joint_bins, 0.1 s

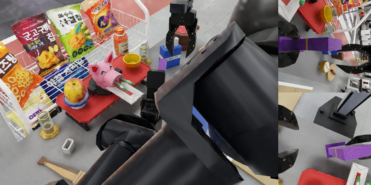R joints -106 -73 122 -119 -18 20 66, 341 -263 161, -16 24 -96, 94 33 -7, 49. L joints -36 48 -86 -122 43 13 17, 312 -96 116, 42 -80 -43, -89 -46 -1, 25. Camera -13 426 726, 44 -55 -71, -78 -62 0

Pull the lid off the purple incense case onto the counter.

132 135 124 137 118 110 126 136 131 121 127 141 124 122 126 0
